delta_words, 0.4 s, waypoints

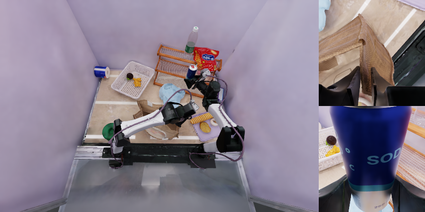R 234 665 560, -58 -5 81, 82 1 58, 51. L 160 730 275, 43 83 35, 63 1 -78, 12. Camera 967, 4 89 45, 100 -5 0

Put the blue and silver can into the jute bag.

R right 0 tipaway 0 close 5 L left 3 up 7 near 1 ccw 1 open 34
